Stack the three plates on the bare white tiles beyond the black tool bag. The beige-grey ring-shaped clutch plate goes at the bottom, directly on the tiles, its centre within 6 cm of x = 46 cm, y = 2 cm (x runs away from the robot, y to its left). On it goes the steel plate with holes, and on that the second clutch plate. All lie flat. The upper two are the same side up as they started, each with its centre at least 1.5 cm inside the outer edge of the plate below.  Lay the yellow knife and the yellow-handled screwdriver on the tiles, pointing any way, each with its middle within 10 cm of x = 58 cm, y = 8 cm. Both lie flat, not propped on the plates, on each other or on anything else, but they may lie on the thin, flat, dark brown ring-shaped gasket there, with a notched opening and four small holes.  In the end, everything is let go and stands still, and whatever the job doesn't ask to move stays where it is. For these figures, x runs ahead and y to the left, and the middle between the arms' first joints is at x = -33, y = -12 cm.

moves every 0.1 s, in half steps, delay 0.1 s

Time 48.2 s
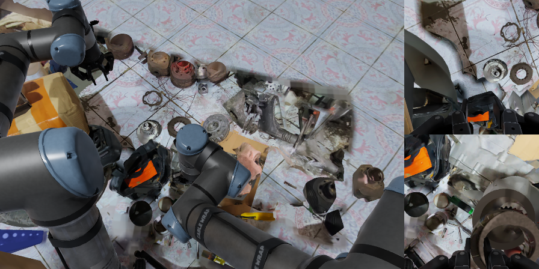C562 R497738333500600500598500520020 L416711414501600499590500543038

R483460492
R485464493
R490472495
R492482497
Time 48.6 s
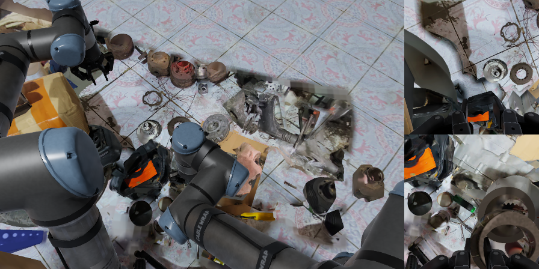C562 R495734332500600500598500520020 L416711414501600499590500543038

R496490500
R498494502
R498496502
hold
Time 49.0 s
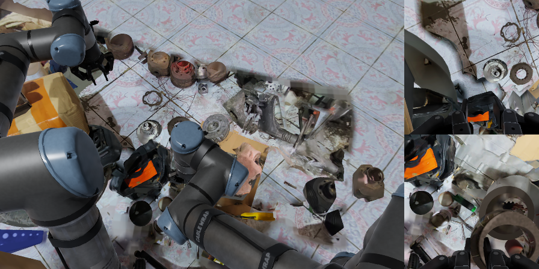C562 R494733332500600500598500520020 L416711414501600499590500543038

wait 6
R498502504
R486502517
R470504540500504500490
R452510566498506500490
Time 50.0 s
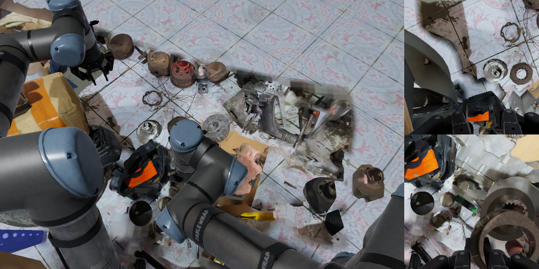C562 R493732333500600500598500519020 L416711414501600499590500543038

R431516594498510500490
R415524623500514500490
R402536648500516500490
R394550671500520500490
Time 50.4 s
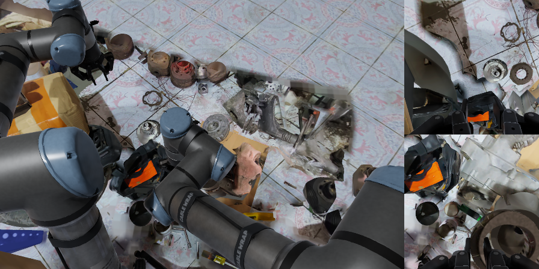C562 R486734343500600500599500516020 L416711414501600499590500543038

R390568691500522498490
R393588707500522498490
R398610716500524498490
R427592668500518500490
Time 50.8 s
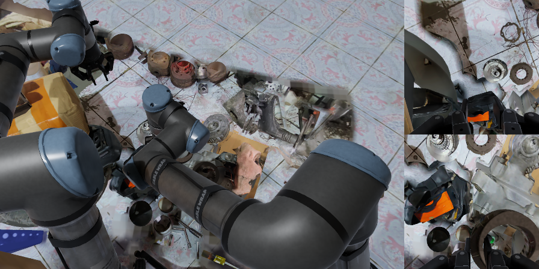C562 R473740365500600500600500508020 L416711414501600499590500543038

R437608669500520500490
R447624670500520500490
R453648683500522500490
R465670688500524500490
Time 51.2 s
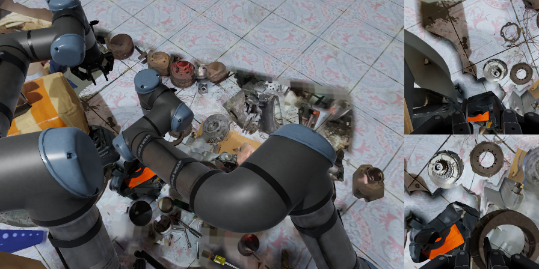C562 R463755389500600500600500498020 L416711414501600499590500543038

R480684683500524500490
R495692670500524500490
R510692652500524500490
R522688631498522500490
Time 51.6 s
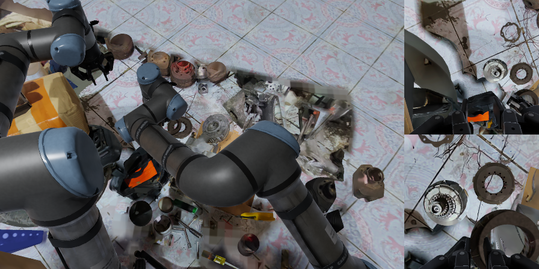C562 R460776411500600500599500488020 L416711414501600499590500543038

R530676609498520500490
R536660590498518498490
R536638569500514498490
R534614551500512498490
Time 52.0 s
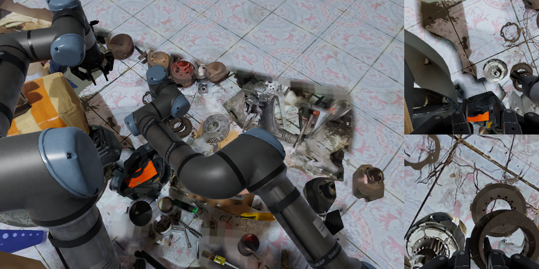C562 R463794423500600500598500481020 L416711414501600499590500543038

R527584535500508500490
R518556522
R511534511
R506518505
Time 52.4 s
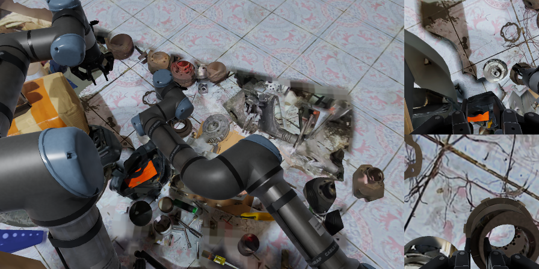C562 R466805428500600500597500477020 L416711414501600499590500543038

R504510500
R502506500
R502506500
R502504500
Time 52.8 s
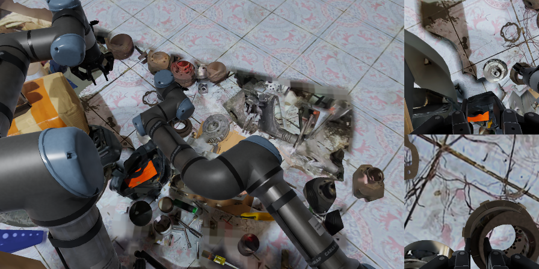C562 R467807429500600500597500477020 L416711414501600499590500543038

R500504498
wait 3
R500506500
R500512500
R498516500
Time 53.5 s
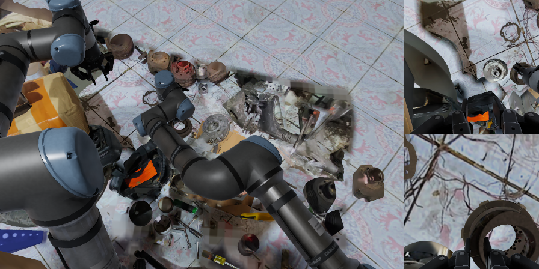C562 R467807429500600500597500477020 L416711414501600499590500543038

R498518500
R498518502
R498516502
R498512502500500500515
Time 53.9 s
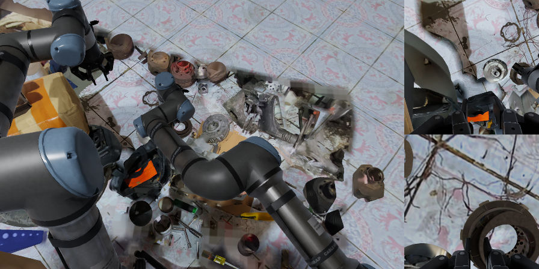C562 R467810429500600499597500477020 L416711414501600499590500543038

R498506502500500500515
R498502502500500500515
R498500500500500500515
R498500500500500500514
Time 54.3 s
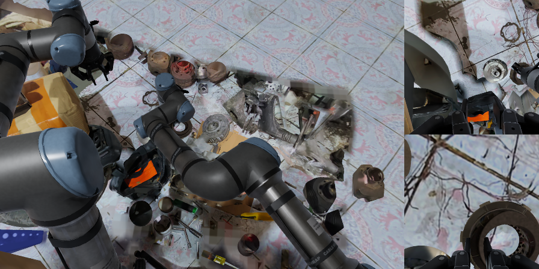C562 R467811429500600499597500477028 L416711414501600499590500543038

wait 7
R502488500
R502476500
R502464500
R500462502
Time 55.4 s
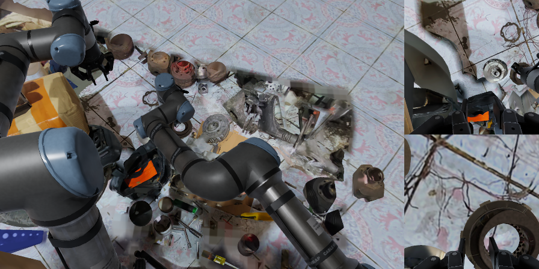C562 R467811428500600499597500477035 L416711414501600499590500543038

R500470502
R500480502
R500488502
R500490502
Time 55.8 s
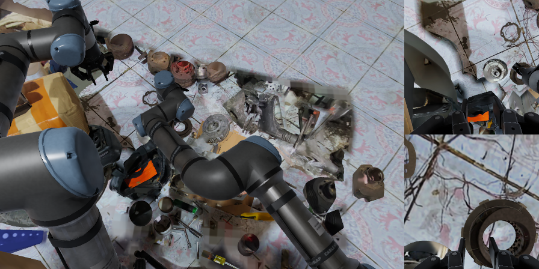C562 R467807428500600499597500477035 L416711414501600499590500543038

R500492502
R500494502
R500496502
hold
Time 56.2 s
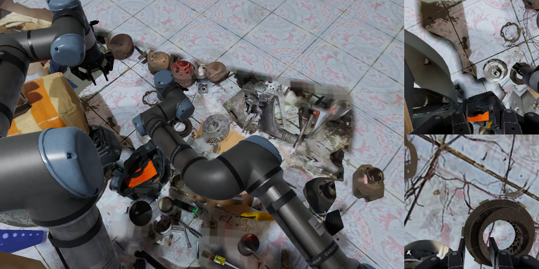C562 R467807429500600499597500477035 L416711414501600499590500543038

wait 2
R498494498
R493480491500504498500
R486458479500510498500
R475432462498518498500
R467402441498526496500
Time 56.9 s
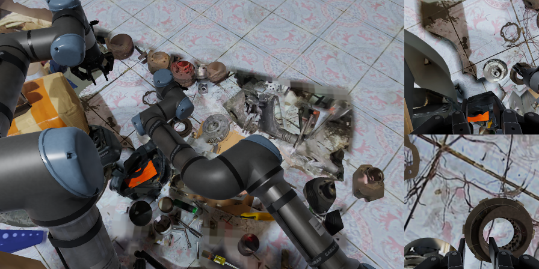C562 R466804428500600499597500475035 L416711414501600499590500543038

R463374418496532496500
R463348394497538494500
R467328371497544492500
R478314345497548492500
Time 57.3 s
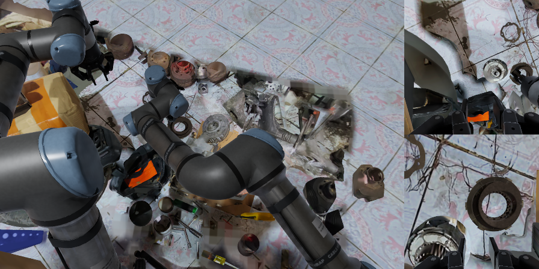C562 R462790419502600498593498463035 L416711414501600499590500543038

R492304319497554490500
R501350354499542492500
R517350335499544490500
R532350318499546490500
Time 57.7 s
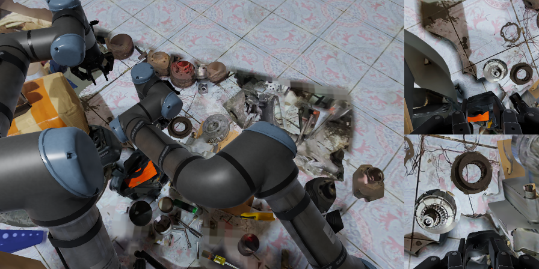C562 R460768401505600496584494445035 L416711414501600499590500543038

R553342288499552488500
R548376326499542490500
R567380309501546490500
R589388297501548488500
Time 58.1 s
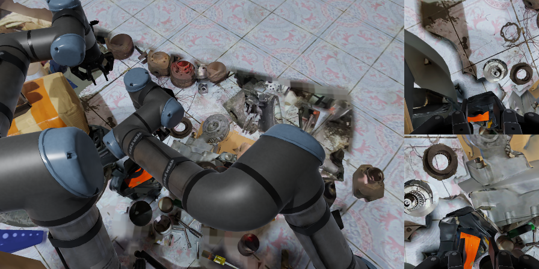C562 R464750379508600494571490430035 L416711414501600499590500543038

R611392275503552486500
R595418320503542490500
R609430313503542488500
R621444314505544488500
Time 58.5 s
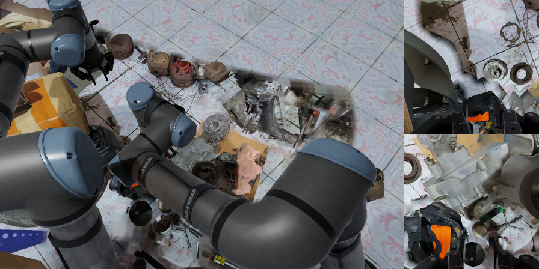C562 R475737355512599493556488418035 L416711414501600499590500543038

R638452306505546488500
R648464304505546488500
R649478317505544488500
R643490336505540488500
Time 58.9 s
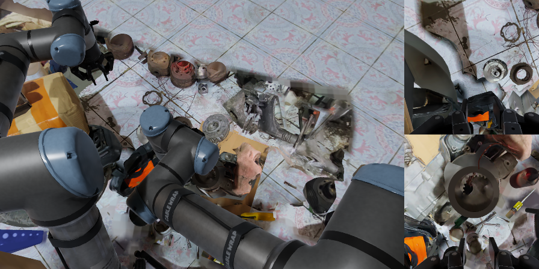C562 R493730330515599493537487408035 L416711414501600499590500543038

R627500361505534490500
R606506389505528492500
R577508421505520494500
R551506450502512496500
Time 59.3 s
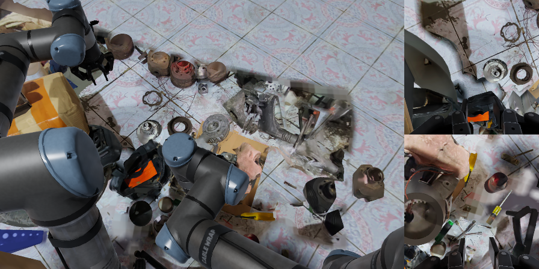C562 R506729315518598492524488404035 L416711414501600499590500543038

R529506472502506496500
R515504485
R507502493
R504502496
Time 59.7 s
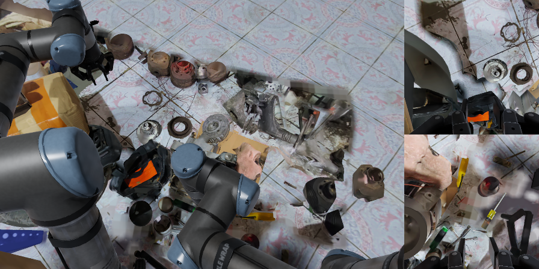C562 R511729311518598493521489403035 L416711414501600499590500543038

R502502498
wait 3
R496514498498504500500
R484548495496510500500
R469600487494520497500
R458658474490532495500
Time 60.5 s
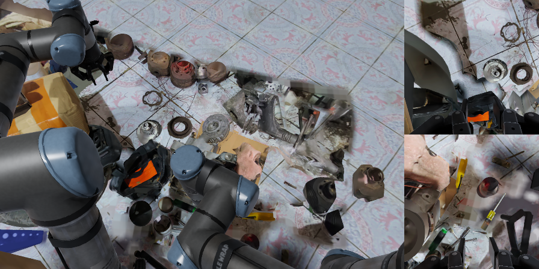C562 R510732310519598492519488402035 L416711414501600499590500543038

R456714458489542491500
R463756438487552489500
R475708446489542489500
R492722431487546487500
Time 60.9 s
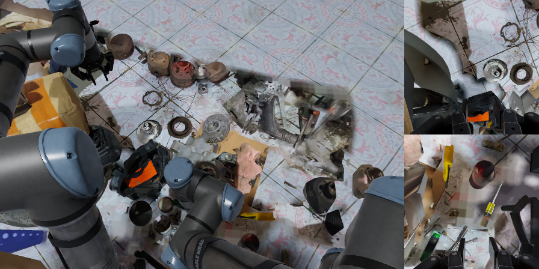C562 R505754306520597485503484401035 L416711414501600499590500543038

R512726417487548485500
R529734402487552483500
R529684420489542487500
R540668417491540485500
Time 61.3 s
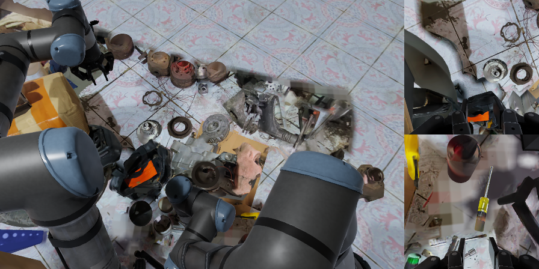C562 R505781297522594476483480404035 L416711414501600499590500543038

R543638426491534487500
R538610437493528489500
R528576454495518491500
R519546472496512496500
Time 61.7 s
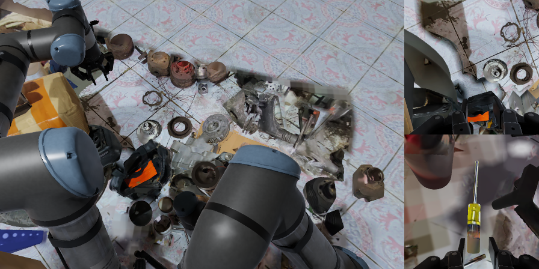C562 R510799288524592469467478408035 L416711414501600499590500543038

R509524485498506498500
R505512492
R500506496
hold
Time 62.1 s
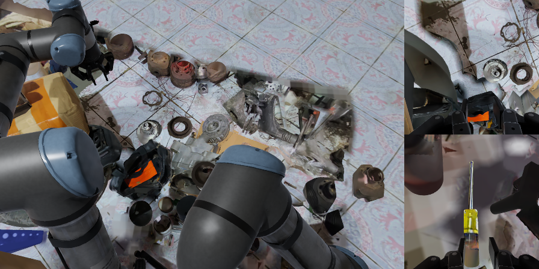C562 R512803286524592468464477410035 L416711414501600499590500543038

hold
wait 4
R500518502
R500552502500498500500
R500570502
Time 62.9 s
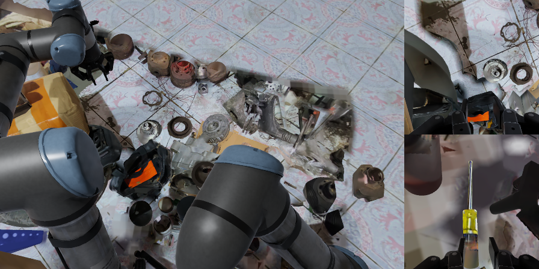C562 R512804285524591467464477410035 L416711414501600499590500543038

R500562502
R502546502
R502526502
R502514502
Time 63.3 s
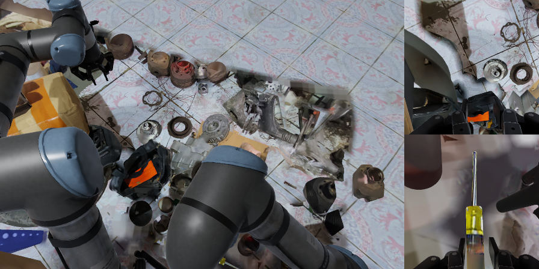C562 R512811285524591467464477410035 L416711414501600499590500543038

R500506502
hold
hold
hold
